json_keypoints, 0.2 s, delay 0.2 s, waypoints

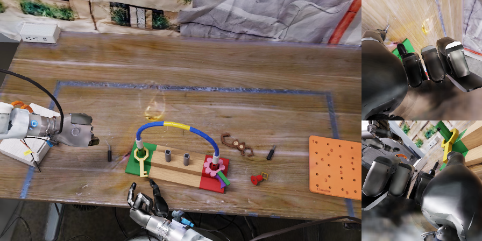R 383 116 53, 97 23 -2, 23 -97 8, 40, tips -3 -137 245, -3 -188 246, 9 -146 145, 33 -145 138, 48 -147 128. L 472 296 159, 49 11 -87, 21 -98 0, 28, tips -37 150 231, -36 186 231, -13 155 133, 7 158 128, 24 168 121. Camera -8 -32 1105, 51 4 -86, 8 -100 0
{"right": {"points": [266.0, 88.2, 55.2, 375.8, 144.9, 50.3, 389.7, 86.8, 54.9], "thumb": [-3.2, -136.9, 244.8], "index": [-2.8, -188.3, 245.6], "middle": [9.0, -145.7, 144.6], "ring": [32.9, -145.4, 137.7], "little": [48.2, -147.3, 128.2]}, "left": {"points": [413.8, 283.0, 263.0, 477.1, 272.5, 158.9, 467.3, 319.2, 159.1], "thumb": [-36.7, 150.2, 231.4], "index": [-35.8, 186.2, 230.8], "middle": [-13.0, 155.2, 133.2], "ring": [7.2, 158.4, 128.2], "little": [23.7, 168.3, 120.8]}}

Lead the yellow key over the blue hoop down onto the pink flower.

{"right": {"points": [285.5, 90.9, 52.4, 394.9, 149.2, 47.0, 409.6, 87.8, 51.8], "thumb": [-3.2, -137.0, 244.8], "index": [-2.7, -188.0, 245.5]}, "left": {"points": [413.0, 283.6, 263.1, 476.6, 271.3, 159.0, 466.3, 320.9, 159.1], "thumb": [-36.3, 151.1, 231.1], "index": [-35.5, 185.1, 230.5], "middle": [-12.9, 155.2, 133.3], "little": [23.7, 168.4, 120.8]}}
